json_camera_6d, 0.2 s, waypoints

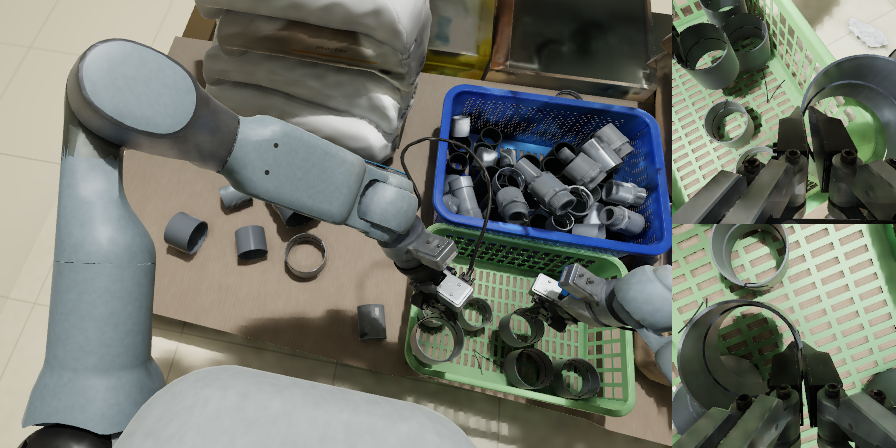R 413 188 889, -18 27 95, 52 -79 32, 4. L 217 177 763, 50 69 53, -67 69 -27, 6. Camera 1026, 0 -37 -93
{"right": {"position": [0.413, 0.188, 0.889], "rotation": [-0.837, -0.547, -0.006, 0.516, -0.793, 0.323], "gripper": 0.004}, "left": {"position": [0.217, 0.177, 0.763], "rotation": [0.551, 0.220, -0.805, -0.670, 0.692, -0.269], "gripper": 0.006}}

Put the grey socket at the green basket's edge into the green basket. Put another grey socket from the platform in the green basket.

{"right": {"position": [0.412, 0.185, 0.888], "rotation": [-0.837, -0.548, -0.014, 0.515, -0.795, 0.320], "gripper": 0.000}, "left": {"position": [0.268, 0.191, 0.795], "rotation": [0.560, 0.210, -0.801, -0.657, 0.702, -0.276], "gripper": 0.000}}
